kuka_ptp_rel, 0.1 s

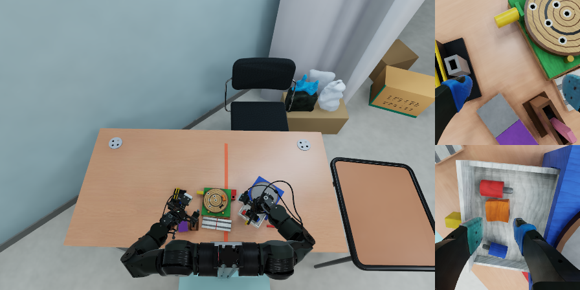R joints 26 37 -47 89 46 25 -72, 244 -129 92, 0 21 -98, 85 -51 -11, 28. L joints 1 -56 36 97 -45 -1 23, 273 177 99, 56 -33 -76, -50 -87 0, 88. Camera -84 30 1320, 51 1 -86, 1 -100 0

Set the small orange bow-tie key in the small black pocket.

R: PTP_REL {A1 0.85, A2 0.23, A3 -1.78, A4 -0.62, A5 0.13, A6 -0.44, A7 1.26}
R: GRIP(28.6)
